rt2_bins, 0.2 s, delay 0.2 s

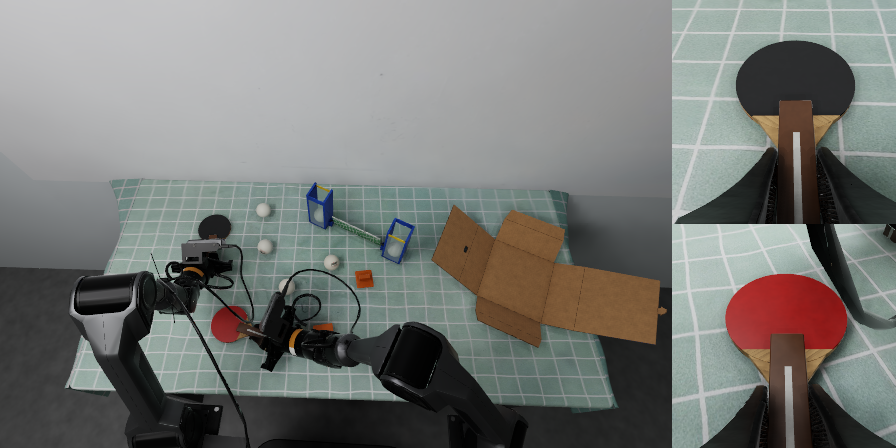R 206 183 14, 23 79 -56, 96 -28 0, 22. L 412 335 17, 82 6 -57, 7 -100 0, 22. Camera -7 -4 911, 50 1 -87, 3 -100 0

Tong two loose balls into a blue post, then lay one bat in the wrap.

0 129 127 139 129 131 125 255 127 128 137 126 128 129 255
